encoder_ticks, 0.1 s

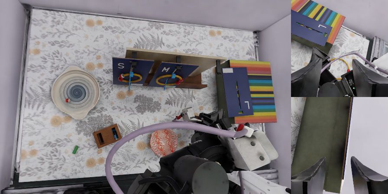R joints 46 104 35 37 71 -59, 333 -205 104, 87 -46 -16, 15 -7 99, 35. L joints -42 81 76 -2 30 -15, 260 -59 361, 30 -95 -11, -90 -32 31, 44. Camera 315 218 702, 12 -19 -97, -1 -98 19
2569,3236,2443,2468,2856,1374,35,1564,2969,2912,2026,2393,1873,44

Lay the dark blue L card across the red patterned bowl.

2545,3242,2443,2519,2862,1334,34,1564,2969,2912,2026,2393,1873,45
